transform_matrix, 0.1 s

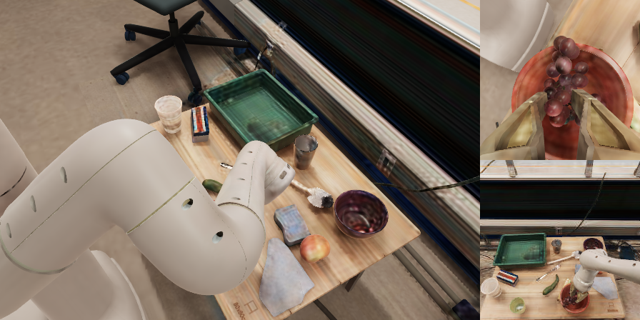R 383 -102 78, -32 30 -90, 86 49 -15, 41. Camera 168 -568 917, 35 55 -76, 85 -53 0
matrix: -0.393 0.860 -0.325 0.383 0.818 0.489 0.304 -0.102 0.420 -0.146 -0.896 0.078; gripper: 0.041

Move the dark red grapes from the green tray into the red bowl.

matrix: -0.389 0.858 -0.335 0.380 0.818 0.489 0.303 -0.102 0.424 -0.156 -0.892 0.068; gripper: 0.000
